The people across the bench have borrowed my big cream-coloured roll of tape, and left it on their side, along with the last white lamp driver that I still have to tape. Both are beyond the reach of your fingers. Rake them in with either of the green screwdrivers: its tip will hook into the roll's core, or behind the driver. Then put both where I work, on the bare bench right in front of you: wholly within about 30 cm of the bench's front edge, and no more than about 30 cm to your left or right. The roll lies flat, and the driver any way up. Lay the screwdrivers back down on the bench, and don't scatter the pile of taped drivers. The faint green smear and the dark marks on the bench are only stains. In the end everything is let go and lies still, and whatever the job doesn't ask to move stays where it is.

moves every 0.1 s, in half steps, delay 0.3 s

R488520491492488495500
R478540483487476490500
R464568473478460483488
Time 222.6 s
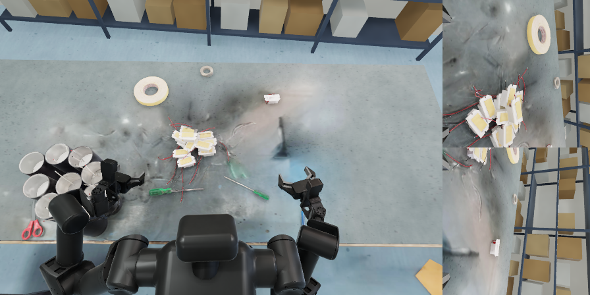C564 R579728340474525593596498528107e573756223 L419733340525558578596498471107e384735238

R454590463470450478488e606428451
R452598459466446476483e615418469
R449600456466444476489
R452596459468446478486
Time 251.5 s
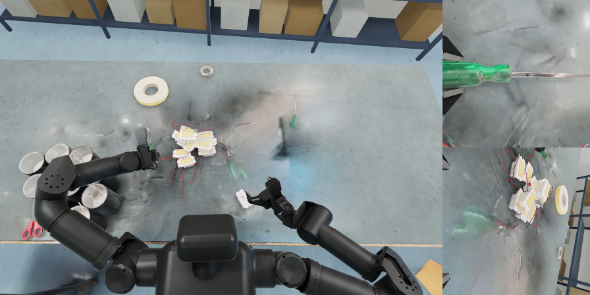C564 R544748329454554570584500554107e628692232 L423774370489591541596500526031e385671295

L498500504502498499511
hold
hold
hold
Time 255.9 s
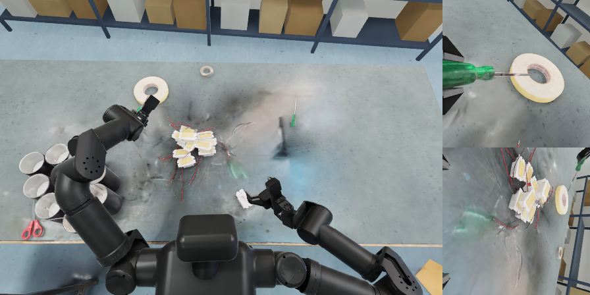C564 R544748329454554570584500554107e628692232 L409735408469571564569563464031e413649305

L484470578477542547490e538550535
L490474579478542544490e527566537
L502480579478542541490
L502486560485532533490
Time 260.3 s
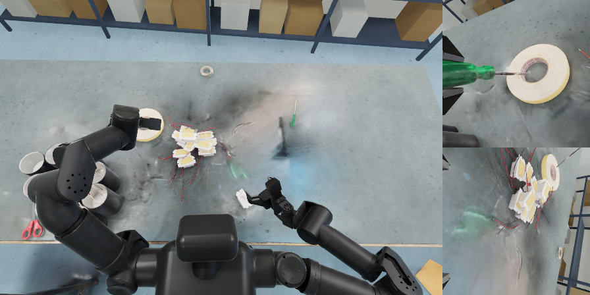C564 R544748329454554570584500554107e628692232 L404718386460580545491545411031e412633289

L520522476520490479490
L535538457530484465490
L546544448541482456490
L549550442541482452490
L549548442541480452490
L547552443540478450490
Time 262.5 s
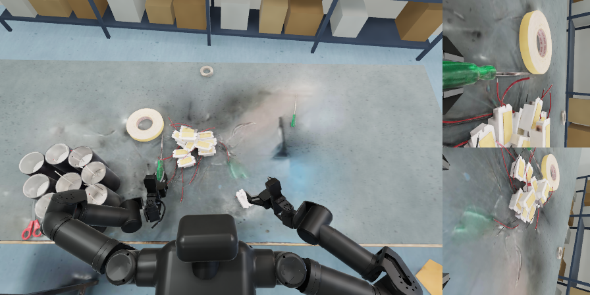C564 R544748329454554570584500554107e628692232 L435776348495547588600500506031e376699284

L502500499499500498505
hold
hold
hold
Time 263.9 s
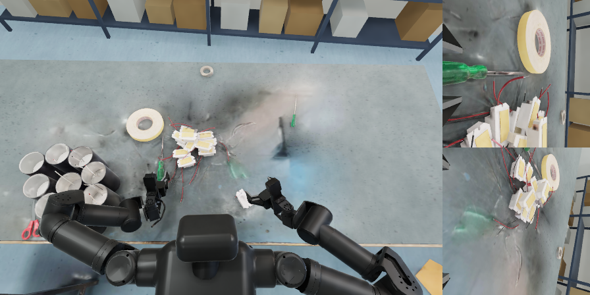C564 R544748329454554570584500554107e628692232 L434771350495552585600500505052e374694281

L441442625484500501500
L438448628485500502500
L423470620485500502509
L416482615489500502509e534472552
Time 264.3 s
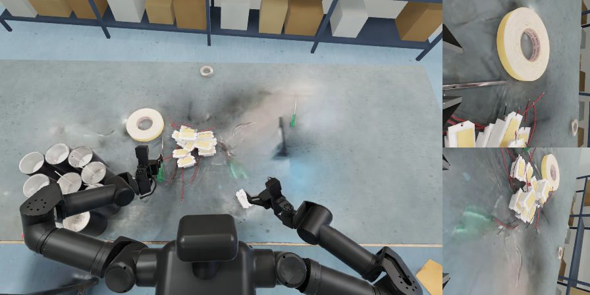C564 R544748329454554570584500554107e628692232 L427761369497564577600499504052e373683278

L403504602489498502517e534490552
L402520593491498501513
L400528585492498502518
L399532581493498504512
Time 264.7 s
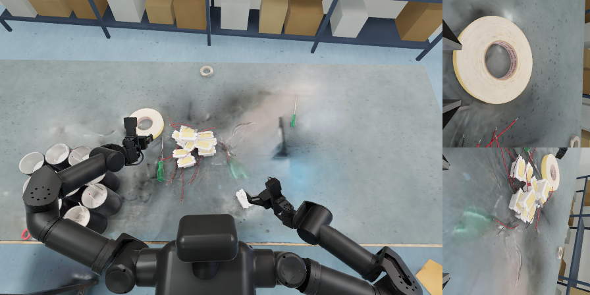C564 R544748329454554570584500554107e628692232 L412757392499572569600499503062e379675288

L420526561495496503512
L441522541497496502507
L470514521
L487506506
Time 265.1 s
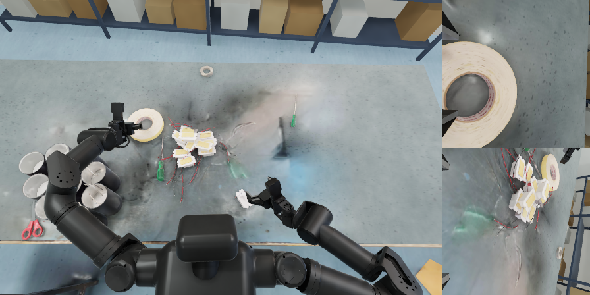C564 R544748329454554570584500554107e628692232 L394762410499576565600499503082e388677300

hold
hold
hold
hold
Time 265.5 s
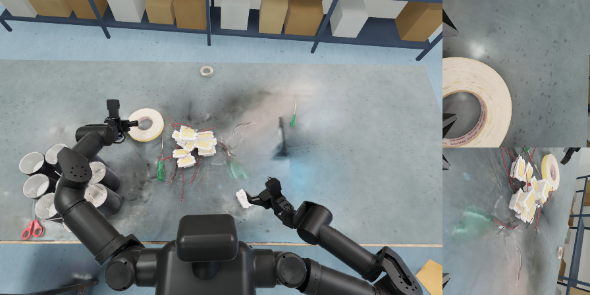C564 R544748329454554570584500554107e628692232 L388764414498576565600499504087e393680305

hold
L501516516
L502534534
L502556534
L500570526
L497562514
L496546505
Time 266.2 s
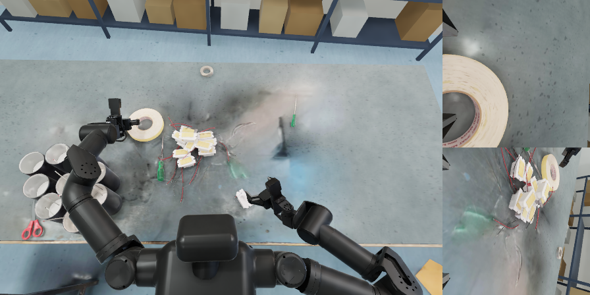C564 R544748329454554570584500554107e628692232 L389769419498576565600499504087e398686309

L497520502501500502460
L498506501501500502460
L499498503500500500460
L498502501498500501460
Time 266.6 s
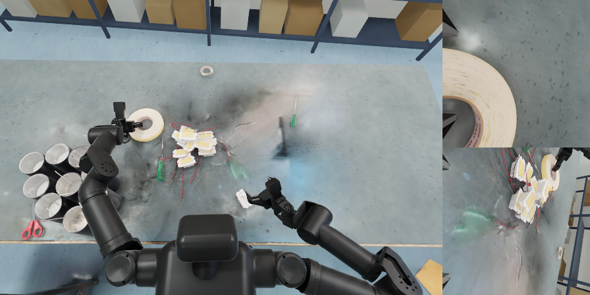C564 R544748329454554570584500554107e628692232 L389779421498577564600500504082e404694313

L499502498500500500460
L499502498500500500460
L499466484
L498430471
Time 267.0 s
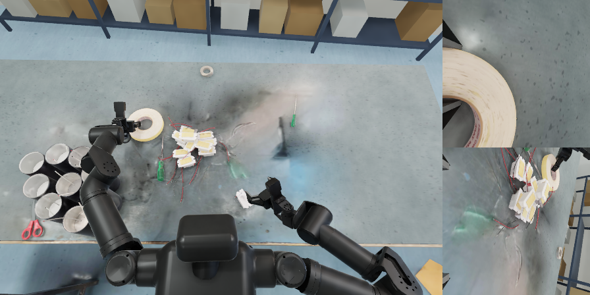C564 R544748329454554570584500554107e628692232 L389779421498576564600500504059e404694313

L499410475
L503414477
L503452486
L501480497
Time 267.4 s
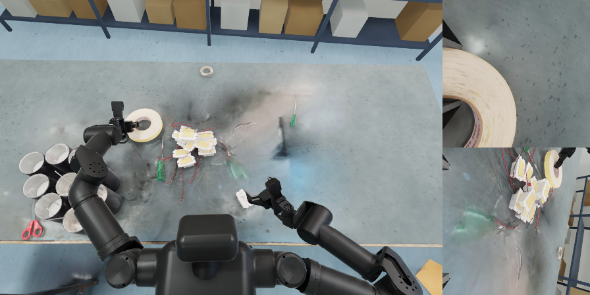C564 R544748329454554570584500554107e628692232 L388771417497577564600500504059e398686309

hold
hold
hold
hold
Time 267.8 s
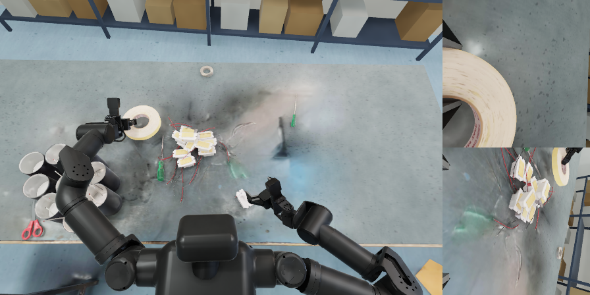C564 R544748329454554570584500554107e628692232 L389763415498577564600499504059e393679305

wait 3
L512492474500512500490
L527482448500522500490
L545470416502532499490
L560460395502544499490
L566458386501546497490
L567456388501546497490
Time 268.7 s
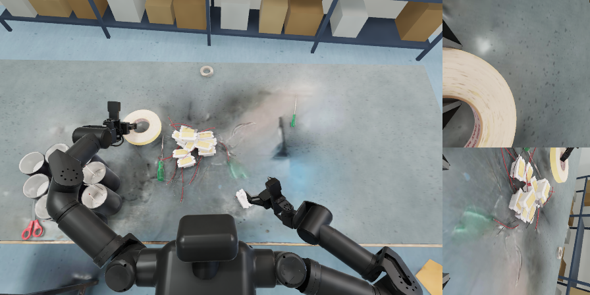C564 R544748329454554570584500554107e628692232 L392761407504577564600501492059e387676298

L575464388501544497490
L578470391501542497490
L588480394501540497490
L593484399502536496490e473572430
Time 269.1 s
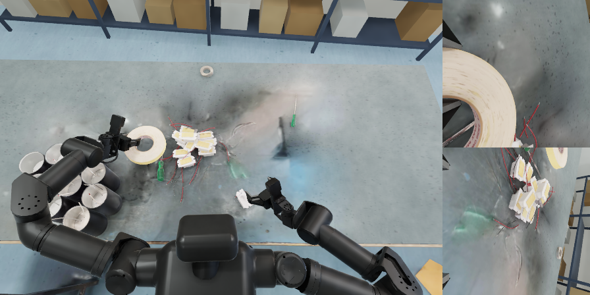C564 R544748329454554570584500554107e628692232 L405754383525577558591501459059e374673278

L600494403501534497490e483574445
L606500409501532497490
L610510416502528499490
L611522418501526497490
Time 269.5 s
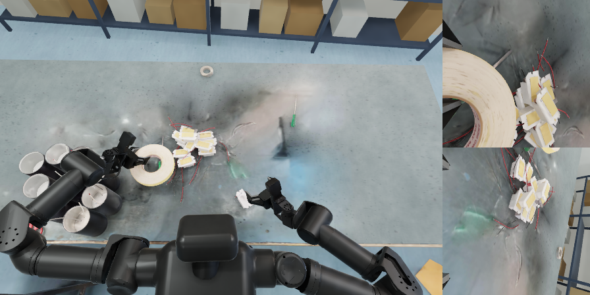C564 R544748329454554570584500554107e628692232 L422752361541577548576500436059e368683263

L612532419499524498490
L612538422498522501490
L612542419496522500490
L613544416496522500490
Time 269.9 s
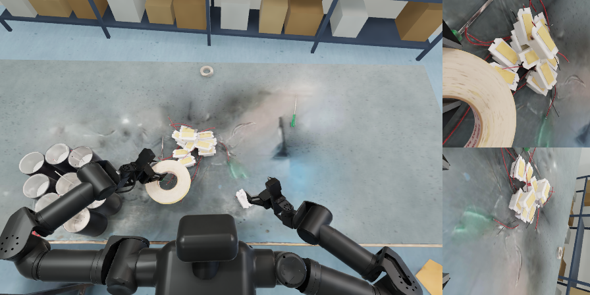C564 R544748329454554570584500554107e628692232 L448755343551576541561501421059e368686263

L611546418496522500490
L611546418496522500490
L580564439496516500490
L550578460496512498490
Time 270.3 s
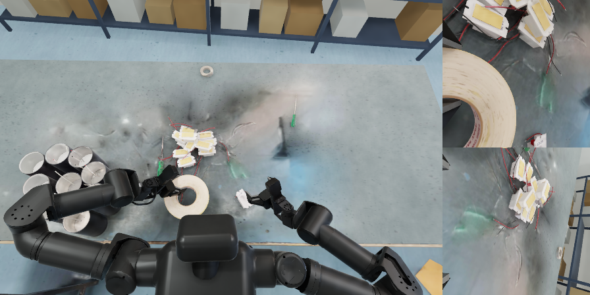C564 R544748329454554570584500554107e628692232 L468761330555576534551502414059e373676276

L517572482
L505556490
L501528497
L501510497
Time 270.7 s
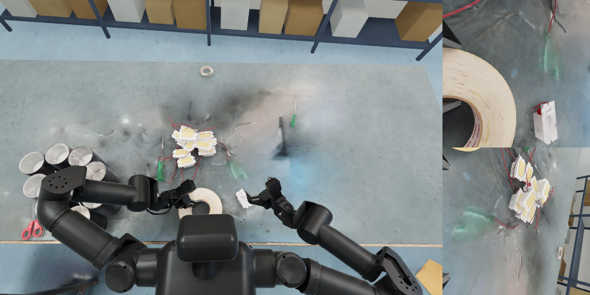C564 R544748329454554570584500554107e628692232 L482774320559576528542501409059e383678294

hold
hold
L500502500498500501522
L500502500498500501522
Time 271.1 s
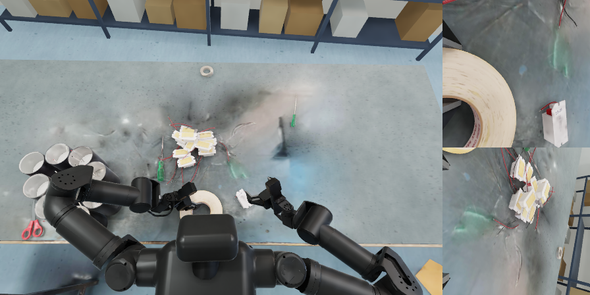C564 R544748329454554570584500554107e628692232 L482779319559576527542500409059e385681297

L500502500501500502519
L500502500501500502506
hold
hold
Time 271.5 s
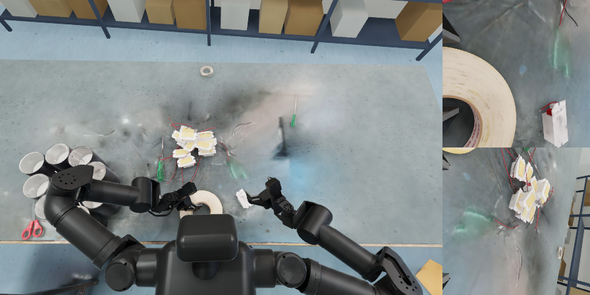C564 R544748329454554570584500554107e628692232 L482779320559576527542500409077e385681297

hold
L499476498
L499452498
L494418509502500499505
L485396514502500499505
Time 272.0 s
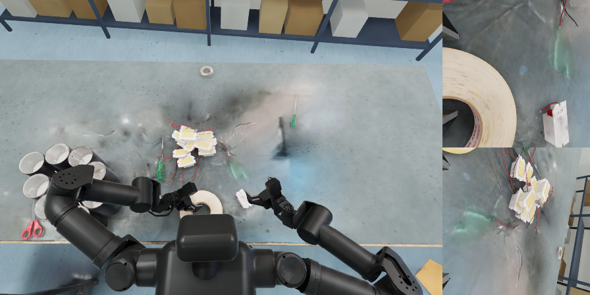C564 R544748329454554570584500554107e628692232 L482778319558577527542500409080e384680296

L470392528503500498519
L459400537503500498516
L463428535504498500517
L474448526504498500509
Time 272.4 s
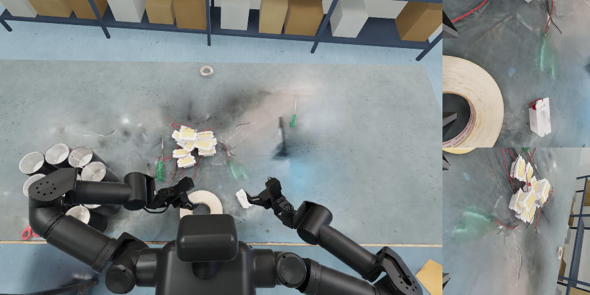C564 R544748329454554570584500554107e628692232 L479763320558577525542498409087e380673288

L486474511502498499505
L495490508
hold
hold
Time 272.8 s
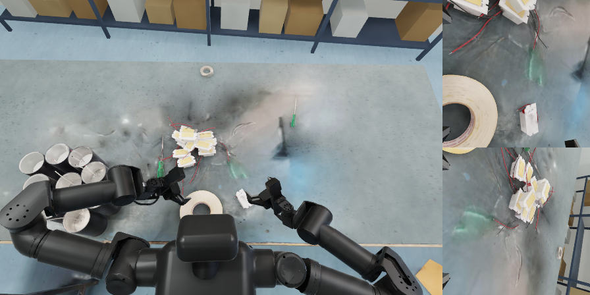C564 R544748329454554570584500554107e628692232 L473749325558577527542499409106e374670276

hold
hold
hold
hold
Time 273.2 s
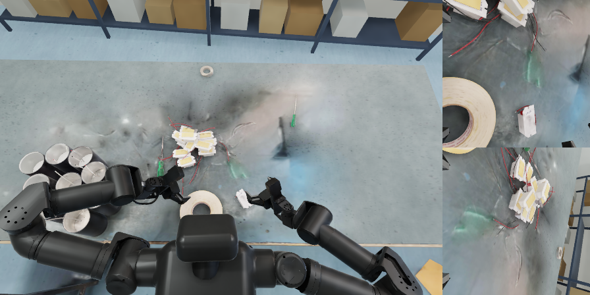C564 R544748329454554570584500554107e628692232 L473749325558576527543500409107e374670275

hold
hold
hold
hold
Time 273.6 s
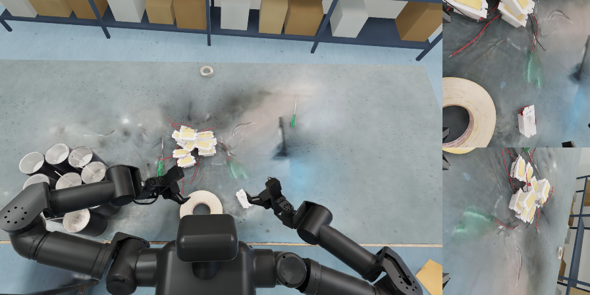C564 R544748329454554570584500554107e628692232 L473749325558576527543500410107e374670275

hold
hold
hold
hold
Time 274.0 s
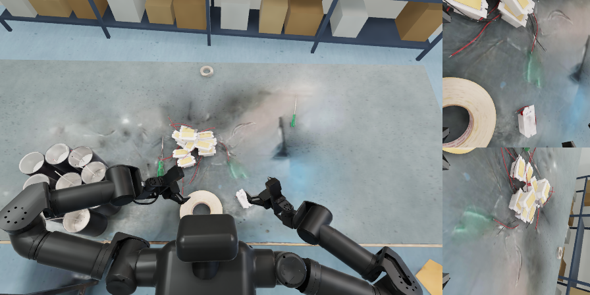C564 R544748329454554570584500554107e628692232 L473749325558576527543500410107e374670275

done
